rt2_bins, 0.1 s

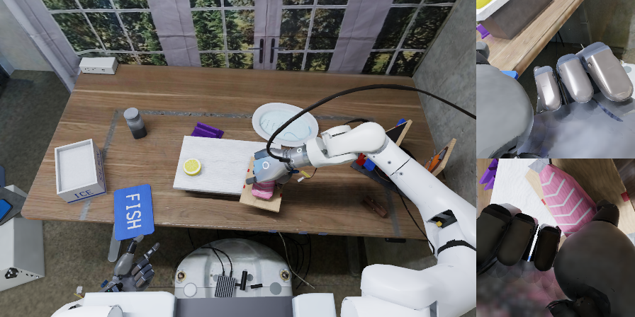R 411 -102 139, 30 -4 -95, -25 -97 -3, 64, tips -64 -123 238, -65 -202 237, -25 -143 134, -4 -144 128, 9 -151 122. L 245 249 45, 72 -66 23, -8 -40 -91, 68, tips -92 119 225, -92 199 225, -40 140 131, -21 144 128, -4 149 121. Camera -2 -2 986, 50 -2 -86, -1 -100 1

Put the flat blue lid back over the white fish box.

0 128 128 128 128 128 128 88 128 128 128 128 128 128 128 128 128 128 128 128 128 128 128 127 135 125 134 128 131 68 128 128 128 128 128 128 128 128 128 128 128 128 128 128 128
